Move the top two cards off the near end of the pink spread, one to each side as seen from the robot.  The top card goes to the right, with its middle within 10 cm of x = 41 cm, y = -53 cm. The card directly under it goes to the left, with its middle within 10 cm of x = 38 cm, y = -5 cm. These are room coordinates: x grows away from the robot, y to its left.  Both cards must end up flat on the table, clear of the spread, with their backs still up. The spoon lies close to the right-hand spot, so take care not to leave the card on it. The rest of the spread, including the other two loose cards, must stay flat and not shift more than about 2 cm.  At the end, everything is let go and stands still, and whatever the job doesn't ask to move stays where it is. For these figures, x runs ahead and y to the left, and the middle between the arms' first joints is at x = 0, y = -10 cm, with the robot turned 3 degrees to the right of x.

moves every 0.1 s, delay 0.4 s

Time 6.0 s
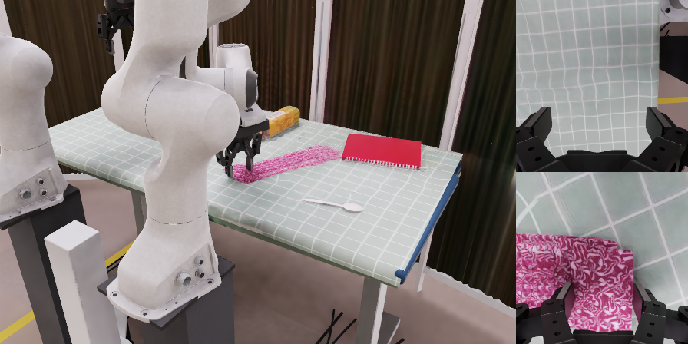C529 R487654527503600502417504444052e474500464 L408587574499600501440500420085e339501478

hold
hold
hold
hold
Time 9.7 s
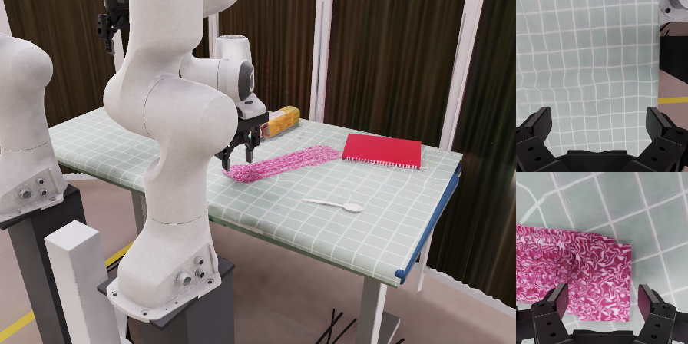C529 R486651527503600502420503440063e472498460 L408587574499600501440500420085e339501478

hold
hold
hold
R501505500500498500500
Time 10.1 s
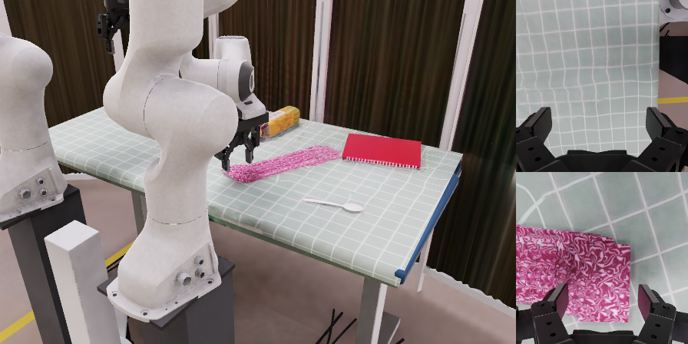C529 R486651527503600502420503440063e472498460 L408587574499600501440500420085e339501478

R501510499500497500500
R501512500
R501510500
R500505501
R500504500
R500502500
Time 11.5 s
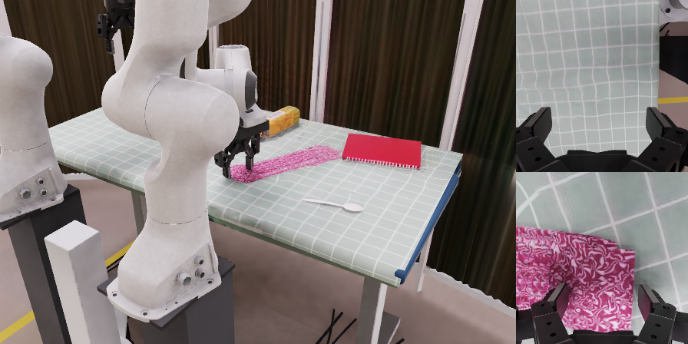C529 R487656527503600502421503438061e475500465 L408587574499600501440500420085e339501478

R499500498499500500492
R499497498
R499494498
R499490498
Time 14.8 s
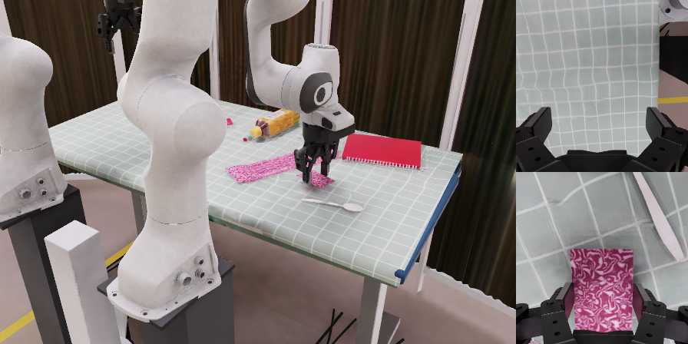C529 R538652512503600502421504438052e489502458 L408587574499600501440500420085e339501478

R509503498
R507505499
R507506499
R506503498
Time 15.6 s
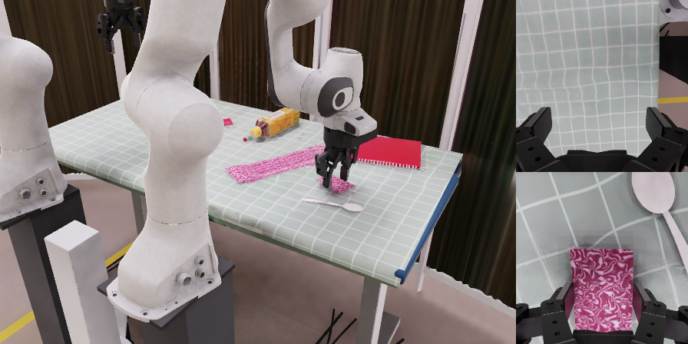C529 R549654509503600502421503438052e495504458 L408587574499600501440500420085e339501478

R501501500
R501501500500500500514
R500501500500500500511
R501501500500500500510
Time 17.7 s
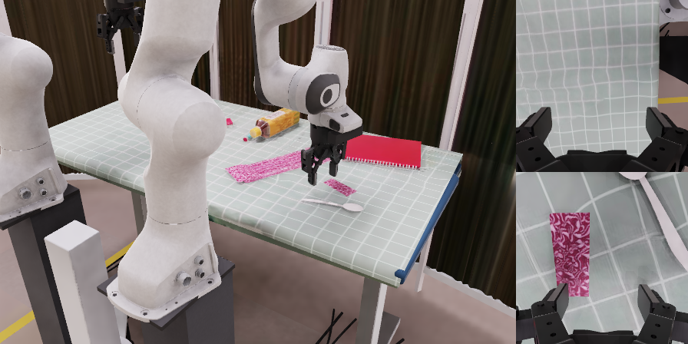C529 R539652512502600502420503441063e490502458 L408587574499600501440500420085e339501478

R467497508500503500500
R467497508500503500500
R466498508500503500500
R466499509500503499500
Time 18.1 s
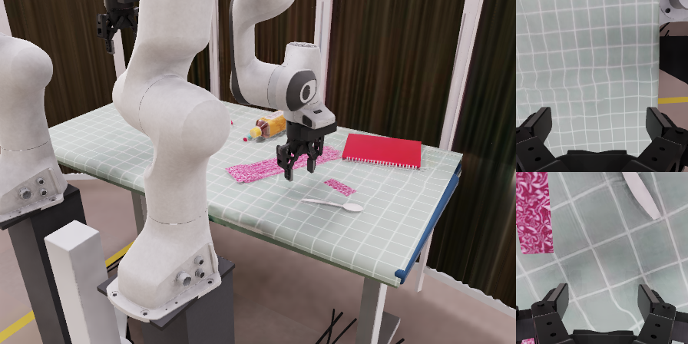C529 R525652517503600502417503444063e484500459 L408587574499600501440500420085e339501478

R467498509500503499500
R468498508500503500500
R473498506
R477499505500502500500
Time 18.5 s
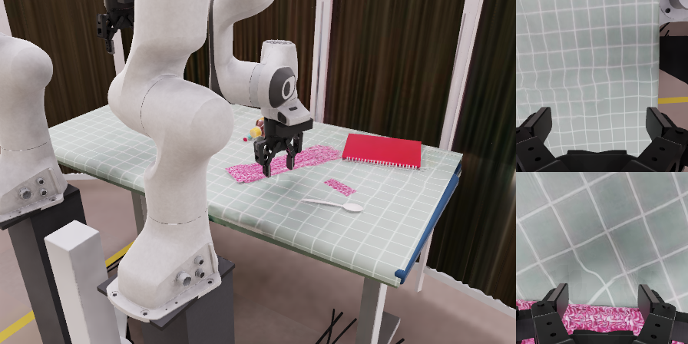C529 R511652521503600501415503447063e479499460 L408587574499600501440500420085e339501478

R481498504
R486498503
R490498502500501499500
R491499501
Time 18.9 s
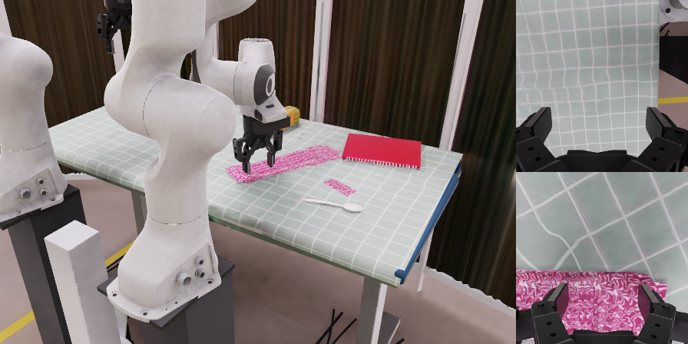C529 R498652525502600501413503451063e475499461 L408587574499600501440500420085e339501478

R491499501500501500500
R493499501
R493498501
R492498501500501499500
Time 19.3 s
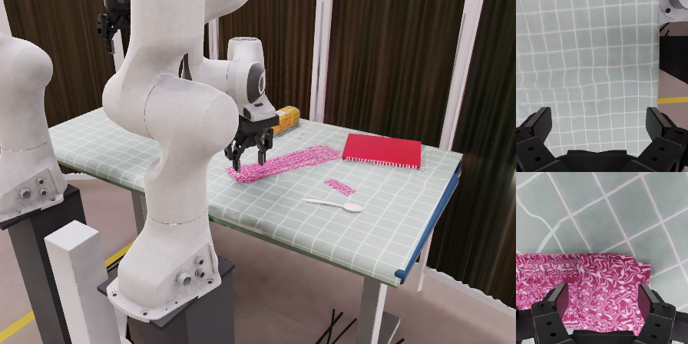C529 R493651526503600502413503451063e474498461 L408587574499600501440500420085e339501478

R492498501
R496499500
hold
hold
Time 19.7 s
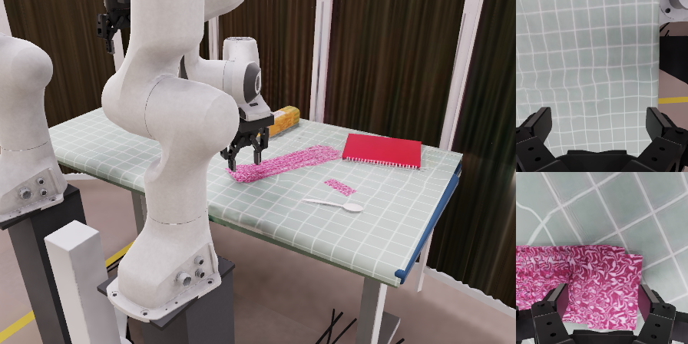C529 R490651527503600502412503452063e473498461 L408587574499600501440500420085e339501478

hold
hold
R498504499
R496509500500501500500
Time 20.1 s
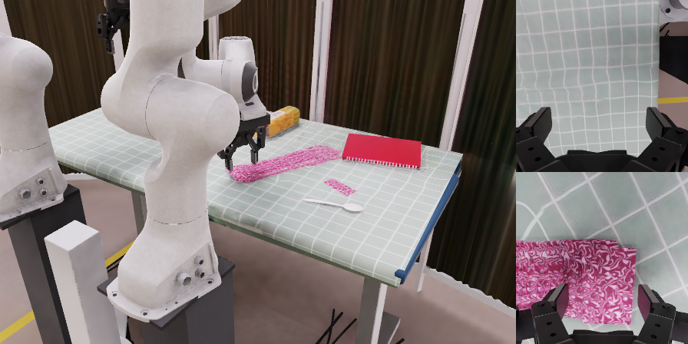C529 R489651527503600502412504453063e472498461 L408587574499600501440500420085e339501478

R496512500
R498512501
R501507501
R500506501
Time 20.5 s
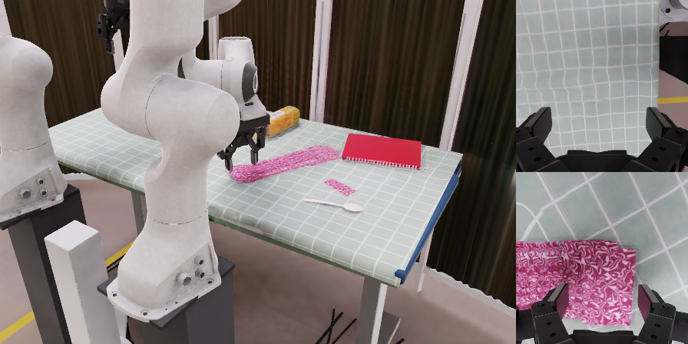C529 R489652527504600501412504453063e472498462 L408587574499600501440500420085e339501478

R499504501
R500503501
hold
hold
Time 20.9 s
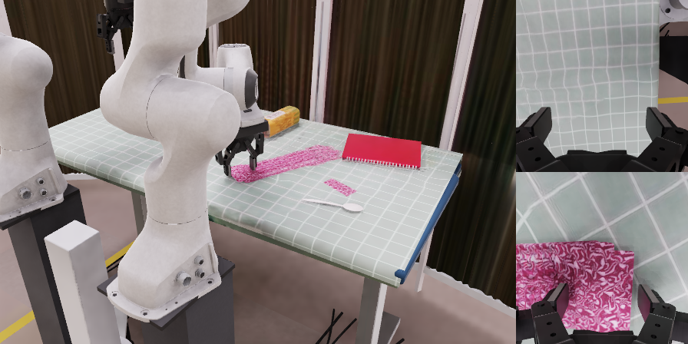C529 R488656527503600501412504454063e474500465 L408587574499600501440500420085e339501478

R499501501500500500481
R499501501500500500481
R499501500500500500485
R498502498499500501492
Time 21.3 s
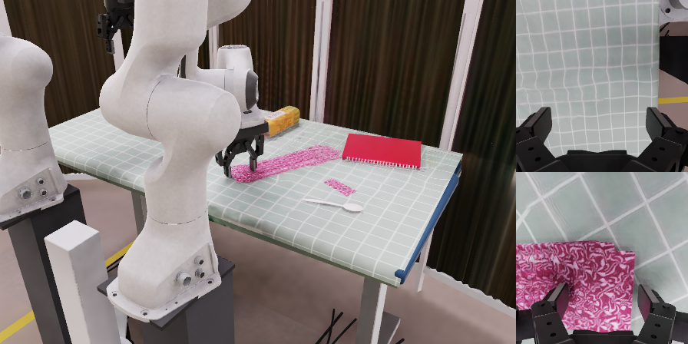C529 R488656527503600501411504454063e475501466 L408587574499600501440500420085e339501478

R499501498499500501492
R499501498499500501492
R499498498
R499495498
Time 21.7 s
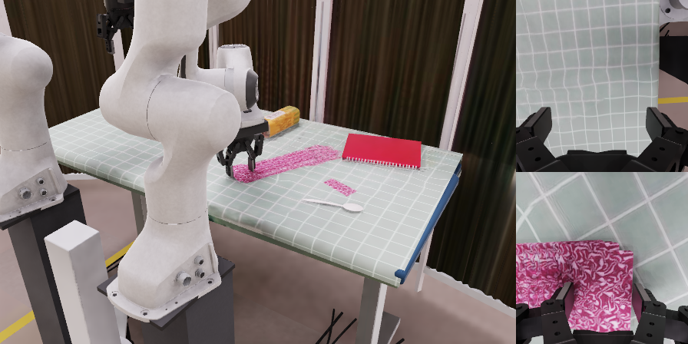C529 R488656528504600502412504454052e475500466 L408587574499600501440500420085e339501478

R499491499
R499489500
R499493499
R499498498
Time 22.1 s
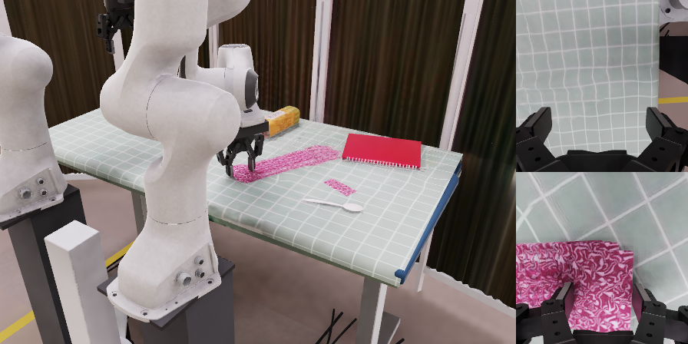C529 R488656527503600501411503454052e474500465 L408587574499600501440500420085e339501478

hold
hold
hold
hold
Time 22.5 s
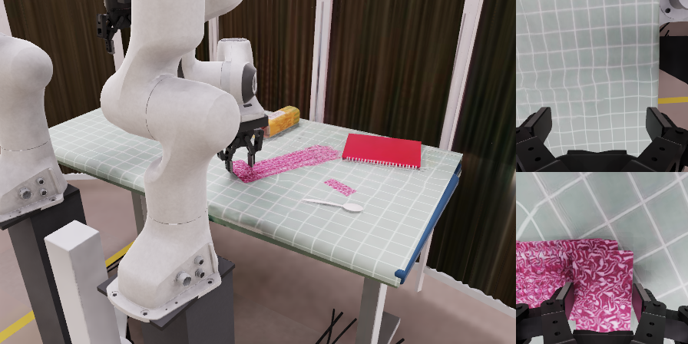C529 R488652527503600501411503454052e473499462 L408587574499600501440500420085e339501478

R492500507
R484500514
R475501522
R473501523
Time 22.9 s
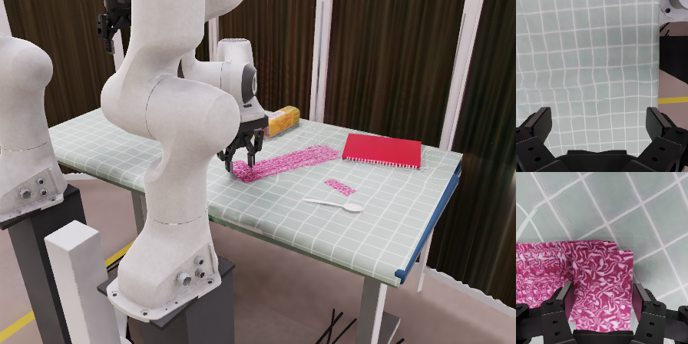C529 R488653527503600501411503454052e473499463 L408587574499600501440500420085e339501478

R476501522
R476500521
R475501522
R475501522
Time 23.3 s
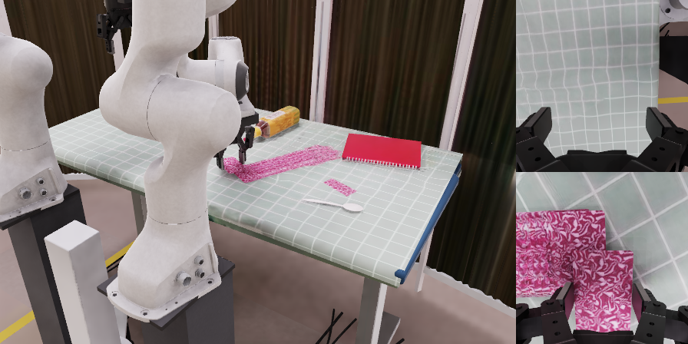C529 R480653533503600501412503453052e471500465 L408587574499600501440500420085e339501478

R475501523
R476500523
R476500522
R486501512
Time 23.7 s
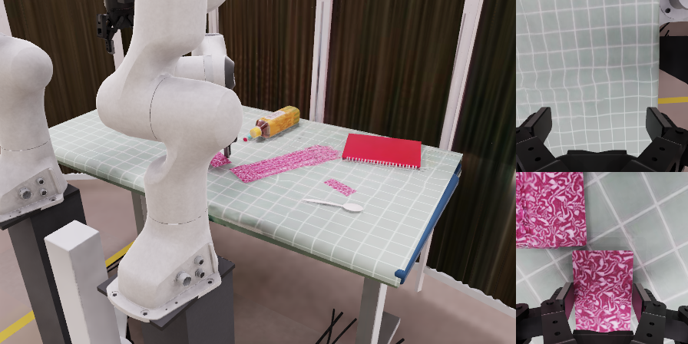C529 R470653542502600501412503453052e470502470 L408587574499600501440500420085e339501478

R491501509
R491501509
R487500513
R489500509
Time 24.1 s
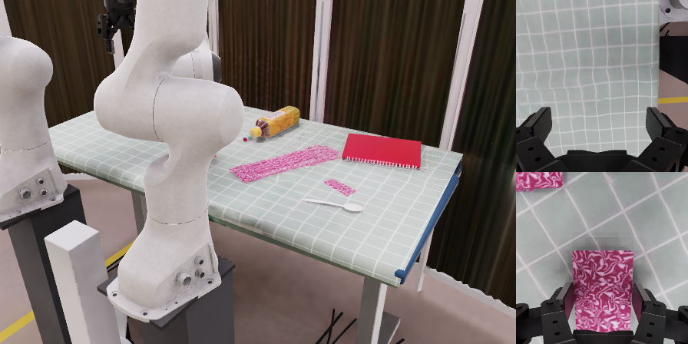C529 R459653551502600501412503453052e467504475 L408587574499600501440500420085e339501478

R495502506
R496504505
R495506505
R496504505
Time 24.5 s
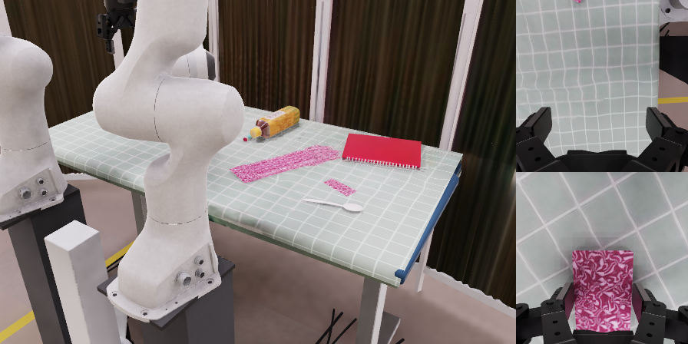C529 R454653556502600501412503453052e466506478 L408587574499600501440500420085e339501478

R499504503
R499505503
R499506502
R500504502
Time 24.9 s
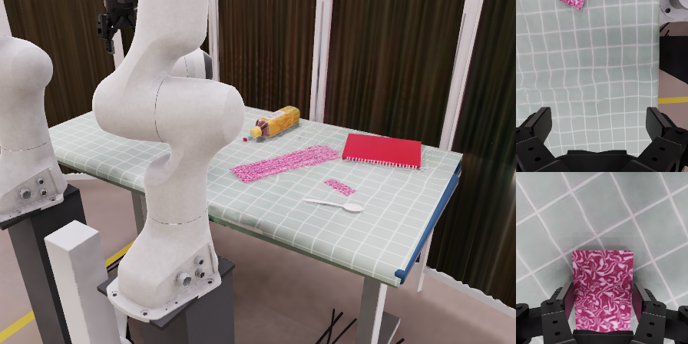C529 R452654557502600501411502454052e466507480 L408587574499600501440500420085e339501478

R502502501501500499514
R501500501501500499511
R500501500500500499510
hold
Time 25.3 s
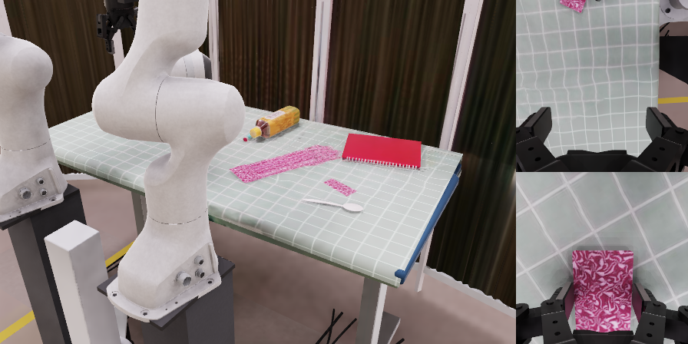C529 R452656558502600501411502454052e466508482 L408587574499600501440500420085e339501478

hold
hold
hold
R501493500
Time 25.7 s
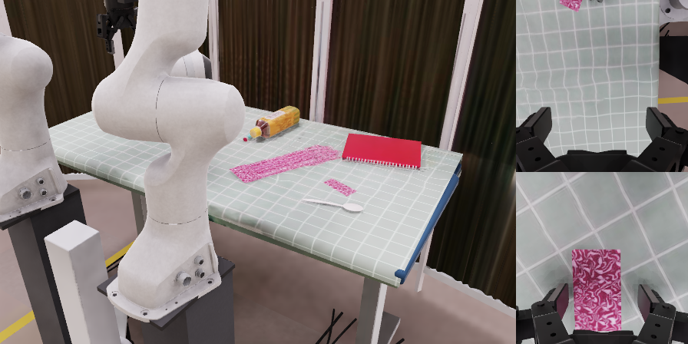C529 R452656558503600501412503453063e466509482 L408587574499600501440500420085e339501478

R501486500
R500468499500500500522
R499456498500500500522
R500450497500500500518
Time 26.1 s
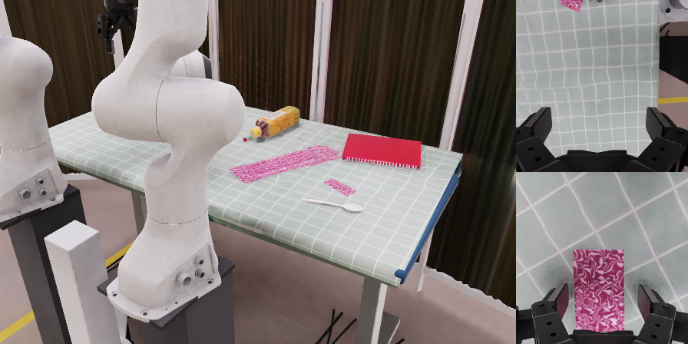C529 R452656558503600501412503453063e465508481 L408587574499600501440500420085e339501478

R500453497499500501509
R500466497
R500474498
R499488499
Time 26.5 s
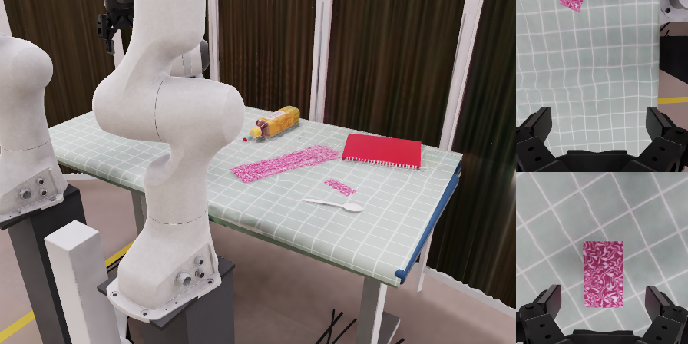C529 R452643559504600502411504454080e464503473 L408587574499600501440500420085e339501478

R499496499
hold
hold
hold
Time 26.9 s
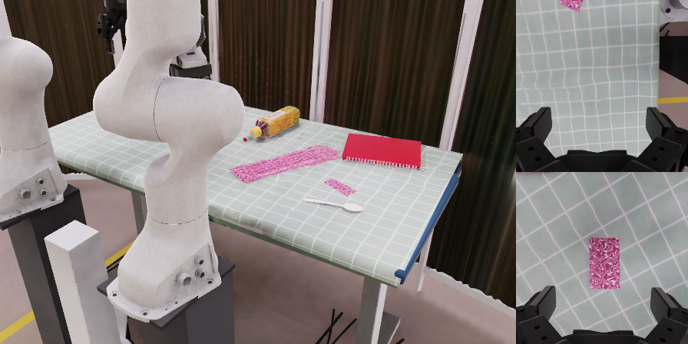C529 R452629558503600501411503454085e462498463 L408587574499600501440500420085e339501478

hold
hold
hold
hold
hold
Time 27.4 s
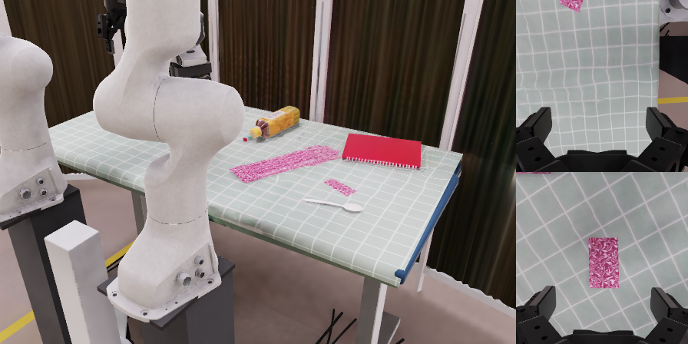C529 R452629558503600501411503454085e461498462 L408587574499600501440500420085e339501478

hold
hold
hold
hold
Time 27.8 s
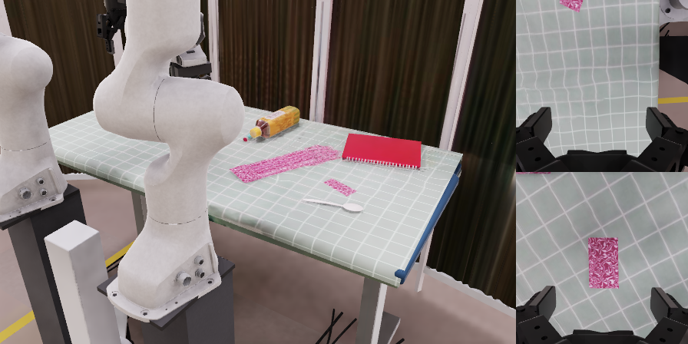C529 R452629558503600501411503454085e461498462 L408587574499600501440500420085e339501478

hold
hold
hold
hold
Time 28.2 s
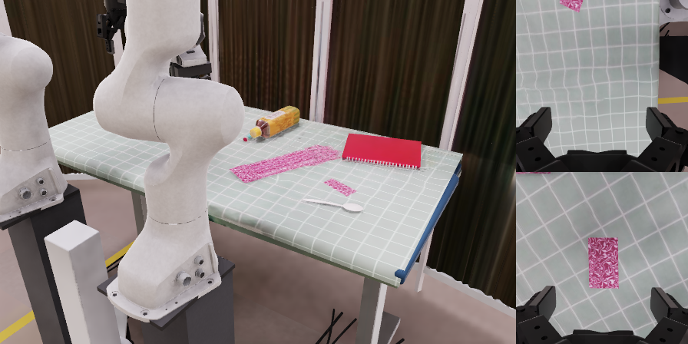C529 R452629558503600501411503454085e462498462 L408587574499600501440500420085e339501478

done
